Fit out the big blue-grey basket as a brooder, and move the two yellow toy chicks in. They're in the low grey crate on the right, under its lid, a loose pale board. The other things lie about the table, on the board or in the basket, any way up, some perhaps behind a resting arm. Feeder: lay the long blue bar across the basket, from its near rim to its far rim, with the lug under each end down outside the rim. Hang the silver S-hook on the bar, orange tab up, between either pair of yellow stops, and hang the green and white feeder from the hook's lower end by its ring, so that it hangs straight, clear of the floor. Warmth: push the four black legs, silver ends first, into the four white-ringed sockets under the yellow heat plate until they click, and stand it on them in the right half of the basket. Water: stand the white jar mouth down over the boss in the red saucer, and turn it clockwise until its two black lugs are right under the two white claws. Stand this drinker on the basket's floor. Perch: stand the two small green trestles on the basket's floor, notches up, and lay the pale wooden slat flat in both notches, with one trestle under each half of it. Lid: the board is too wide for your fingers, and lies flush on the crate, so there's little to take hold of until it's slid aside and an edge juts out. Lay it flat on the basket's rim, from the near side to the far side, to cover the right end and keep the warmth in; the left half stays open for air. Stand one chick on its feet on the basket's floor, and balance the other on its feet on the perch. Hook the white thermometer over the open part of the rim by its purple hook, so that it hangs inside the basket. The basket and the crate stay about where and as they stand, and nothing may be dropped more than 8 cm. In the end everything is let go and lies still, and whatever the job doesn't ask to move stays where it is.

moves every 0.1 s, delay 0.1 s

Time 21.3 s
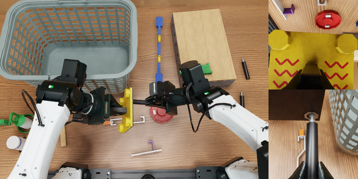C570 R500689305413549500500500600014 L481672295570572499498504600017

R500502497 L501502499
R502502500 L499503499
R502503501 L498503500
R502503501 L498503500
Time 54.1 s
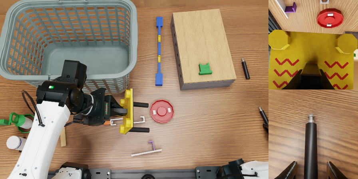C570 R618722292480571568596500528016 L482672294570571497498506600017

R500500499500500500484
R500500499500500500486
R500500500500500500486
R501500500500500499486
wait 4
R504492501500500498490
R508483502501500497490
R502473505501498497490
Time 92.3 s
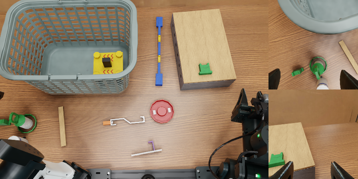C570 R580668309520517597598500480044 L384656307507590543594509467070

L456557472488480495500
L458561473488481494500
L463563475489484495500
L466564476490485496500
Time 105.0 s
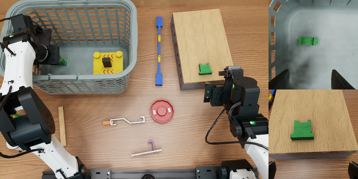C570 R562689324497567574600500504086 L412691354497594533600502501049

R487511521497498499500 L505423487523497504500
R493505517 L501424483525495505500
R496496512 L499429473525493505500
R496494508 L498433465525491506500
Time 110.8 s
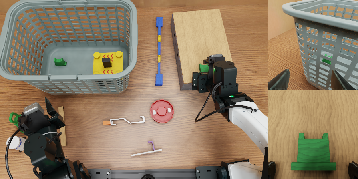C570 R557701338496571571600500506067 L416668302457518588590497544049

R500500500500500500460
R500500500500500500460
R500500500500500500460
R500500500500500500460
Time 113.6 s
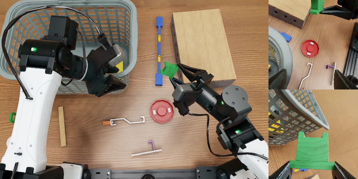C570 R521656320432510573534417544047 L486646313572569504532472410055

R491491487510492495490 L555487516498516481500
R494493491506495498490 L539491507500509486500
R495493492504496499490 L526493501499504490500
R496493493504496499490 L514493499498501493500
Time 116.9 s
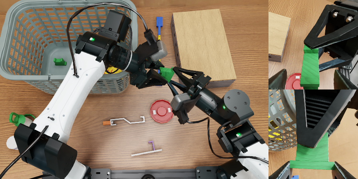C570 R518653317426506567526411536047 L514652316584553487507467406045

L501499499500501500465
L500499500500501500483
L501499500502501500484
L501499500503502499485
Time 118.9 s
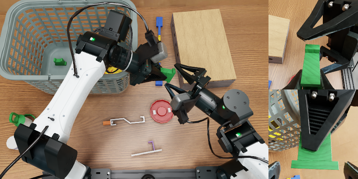C570 R518653317426507567526411537076 L514651315583553487505469405016

R510498494500500499500 L500501501497497501490
R517496485 L499500501
R521493479503500500500 L498499501
R518493479504499501500 L492495506502500500490
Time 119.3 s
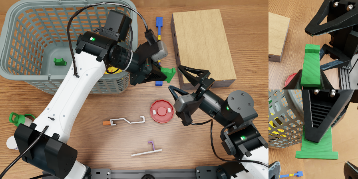C570 R523652313428508568527412538076 L514651315583553487507466406016

R513500482503498500500 L486491511503500501490
R506507490 L474483519508498502490
R502509494 L462477527513496503490
R500509497 L450474531519495506490
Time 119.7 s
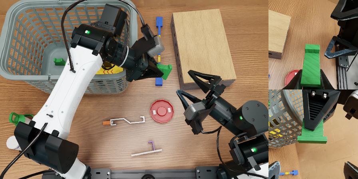C570 R526649309427505568528411536076 L508646319583555489511466407016

R501510499 L444476533523495510490
R502510499 L438488534526495515490
R502510499 L434499534526496520490
R501506499 L432517532522498526490
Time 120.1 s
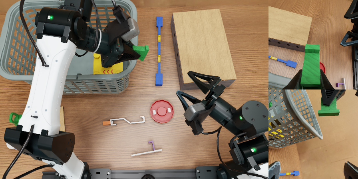C570 R526651309426505568527411537076 L493637327579562506520484403016

R500503499 L432529531519499531490
L435546528513502534490
L435556525508504536490
L436561522504507536490
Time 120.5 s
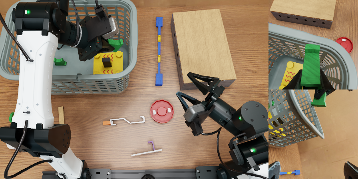C570 R526652309426506567526411537076 L472646338557579521523509403016

L435565518500508537490
L434565513497509536490
L433564510495510536490
L431562506493511535490
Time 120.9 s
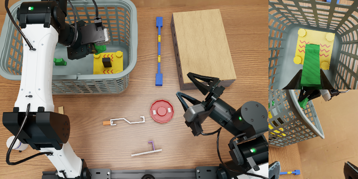C570 R526652309426506567526411537076 L458662344534592519515514402016

L430561503491511534490
L429559499490510531490
L429557497490509529490
L429556493490507527490
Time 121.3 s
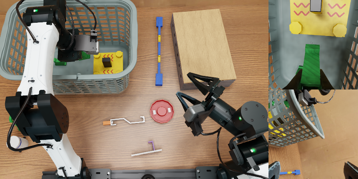C570 R526652309426506567526411537076 L440679348508599513503512401016

L431555489489505525490
L433556483489503522490
L435557480489502519490
L445554477490501515490
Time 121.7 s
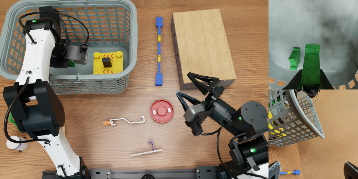C570 R526652309426506567526411537076 L422696349488599509499509400016

L454551476491501513490
L470543479492501509490
L481538481493501507490
L488528484494501505490
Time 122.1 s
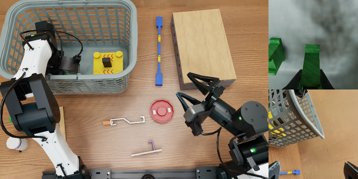C570 R526652309426506567526411537076 L411710347479597507500507400016

L491521485494501504490
L491514486495501504490
L491511487495501504490
L492509486494501504490
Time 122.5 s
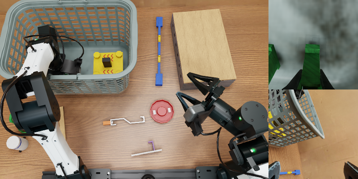C570 R526652309426506567526411537076 L410715347478597507500507400016

L492508487494501504490
L492508487494501504490
L492508487495501504490
L493507488495501503490
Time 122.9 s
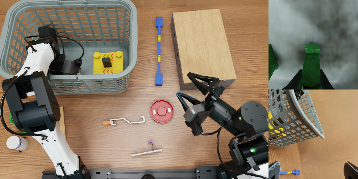C570 R526652309426506567526411537076 L410715346476597505500506400016

L494505492497501502490
L496501497
L498501498
hold
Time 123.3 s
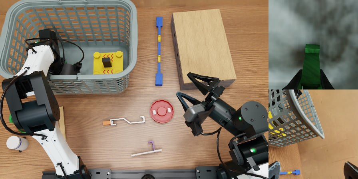C570 R526652309426506567526411537076 L408717343474597502499502400016

hold
hold
hold
L500499501500500499529
L500499501500500499529
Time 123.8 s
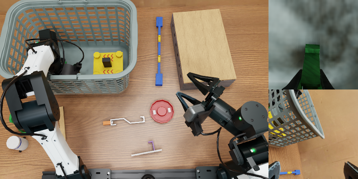C570 R526652309426506567526411537076 L408717343474597502498502400020

L500499501500500499521
hold
L502499501
L501499502
L502487505502500500500
L504476509504499501500
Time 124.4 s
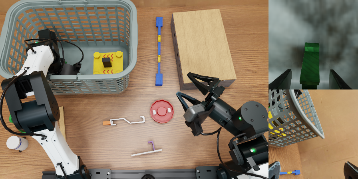C570 R526652309426506567526411537076 L408717343474597502499501400044

L508461511505499501500
L511450513507498500500
L512435516510497500500
L515422521514497499500
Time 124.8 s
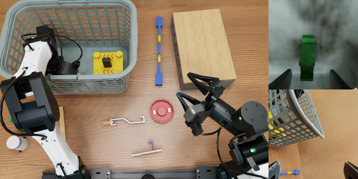C570 R526652309426506567526411537076 L409710342475597498500497400044

L516414522518495499500
L515411521520494498500
L515412514521493498500
L515413509522492498500
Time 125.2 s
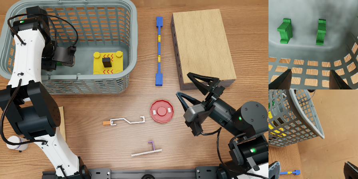C570 R526652309426506567526411537076 L411688347476597507503508400044

L514414499523490497500
L513414493525489496500
L512417482525486494500
L511420472524483492500
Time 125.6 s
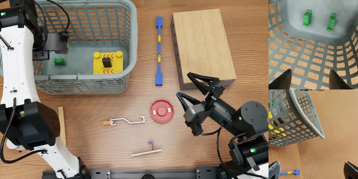C570 R526652309426506567526411537076 L413665345476594522512526404044

L511435459522479489500
L509447450520475486500
L509468438516470482516
L510484434513467479516
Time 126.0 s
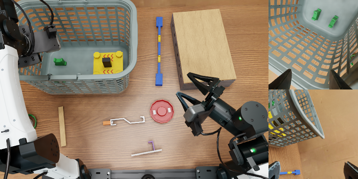C570 R526652309426506567526411537076 L415645332478590536533542415048

L510505436510464476508
L510517440508462475500
L511532446506461474500
L511540453504460474500
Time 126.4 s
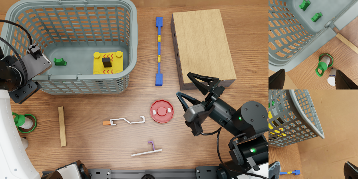C570 R526652309426506567526411537076 L415648309483592535568537437059

L512548459503461475500
L511553465502461476500
L510557471502463479500
L509560476502464482500
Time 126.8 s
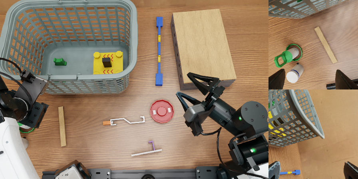C570 R526652309426506567526411537076 L417665295491595529594518470059

L507562484502467485500
L505564488502470487500
L504566496500475490500
L504567502498479492500
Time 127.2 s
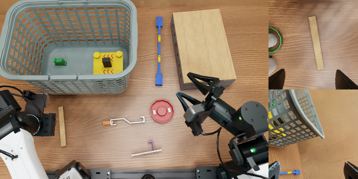C570 R526652309426506567526411537076 L417690290494596527600505504059

L505560507498484494500
L506555507497488496500
L505539504498492498500
L504527500498495499500
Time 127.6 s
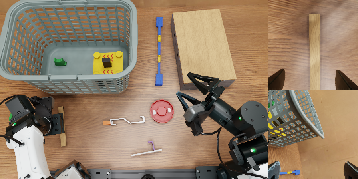C570 R526652309426506567526411537076 L416709293495597526599501516059

L503513498499497499500
L503506498
L503503499
L503503499
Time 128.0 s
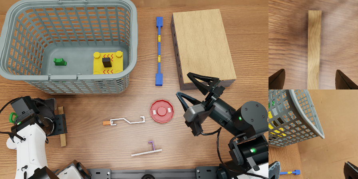C570 R526652309426506567526411537076 L417712293495597525598500518059

L503503499
L503502499
hold
hold
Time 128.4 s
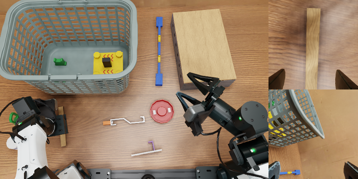C570 R526652309426506567526411537076 L417712293496597524598500519059

hold
hold
hold
hold
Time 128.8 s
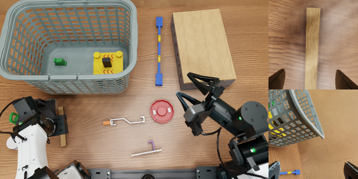C570 R526652309426506567526411537076 L417713293495597524598500519059

hold
hold
hold
L499506502
L499512504500502501500
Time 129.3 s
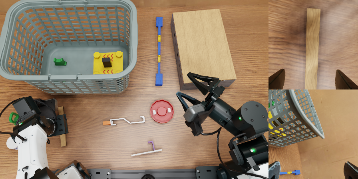C570 R526652309426506567526411537076 L417712294494596526598501519059

L500521505
L501529503497501499500
L502527501497500498500
L503521499497500498500
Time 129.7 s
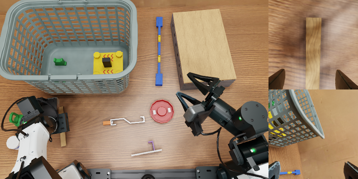C570 R526652309426506567526411537076 L416718296494596528598502517059

L502512498497500498500
L501507498
L501505498
L500503499
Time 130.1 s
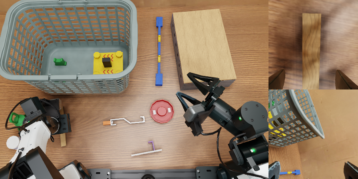C570 R526652309426506567526411537076 L417722296495596526599501517059

L500503499
L500503499
hold
hold
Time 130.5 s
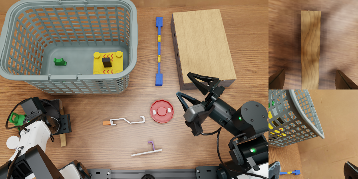C570 R526652309426506567526411537076 L417722296495597525599500517059

hold
L500500500500500500460
L499500500500500500460
L499500500500500500462
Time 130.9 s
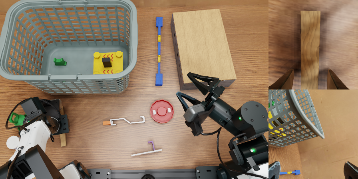C570 R526652309426506567526411537076 L417722296495597525599500517021

L499501500500500500480
L499500500500500500481
L500500500500500500481
L500500500500500500481
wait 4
L498491504501500501490
L495481507502500502490
L495465504504500501490
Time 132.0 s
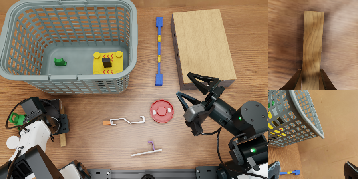C570 R526652309426506567526411537076 L417722296496597524598500517020

L493451503506500500490
L492436501510500500490
L492428499513500498490
L494424497516500500490
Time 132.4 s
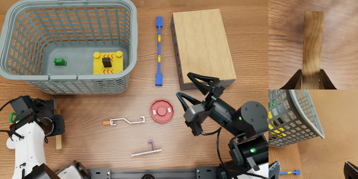C570 R526652309426506567526411537076 L417709292498597522598497520020

L494421498518500502490
L496420499520501506490
L497420499520502509490
L500420501521503512490
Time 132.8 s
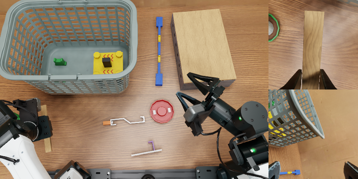C570 R526652309426506567526411537076 L415686288495594534597496524020

L501421503521504514490
L501421511522506516490
L502421517522507518490
L501427527521508516490
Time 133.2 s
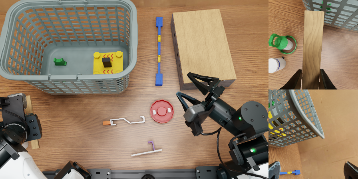C570 R526652309426506567526411537076 L413662289482583552597507523020

L500432535521510515490
L502437543521510512490
L503444547519510509490
L506451552518510505490
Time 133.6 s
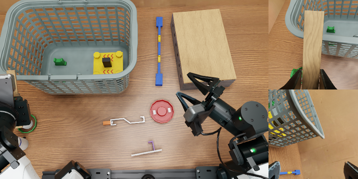C570 R526652309426506567526411537076 L411641301473564572596522516020

L506453553518509504490
L508459555516508502490
L509465557514507500490
L510477559511505498490
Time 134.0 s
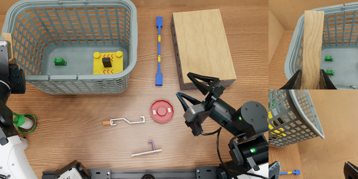C570 R526652309426506567526411537076 L411629322480550585597525508020

L509486559508504496490
L508505555502503494490
L506517552498501493490
L505531544494500493490
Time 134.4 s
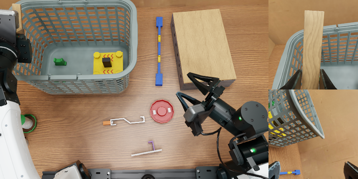C570 R526652309426506567526411537076 L414631344488547588598521502020

L502537538491498493490
L500545527488497492490
L499549521485497492490
L498552514483496493490
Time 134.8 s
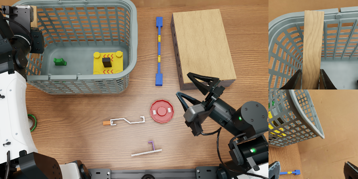C570 R526652309426506567526411537076 L414650356492562578599512500020

L498553511482496494490
L496553507481496494490
L494554504480495495490
L491554501479494496490
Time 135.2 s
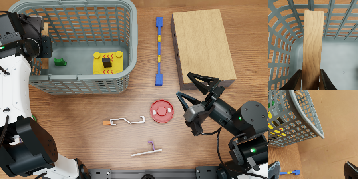C570 R526652309426506567526411537076 L412677357496583556600503502020

L488554498478494496490
L488550498481494498490
L488546499484495499490
L492537499490496500490
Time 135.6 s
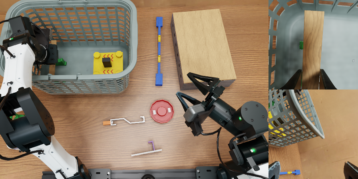C570 R526652309426506567526411537076 L411699355499595531600500505020

L495531500495497501490
L498519502
L501516498
L501512496
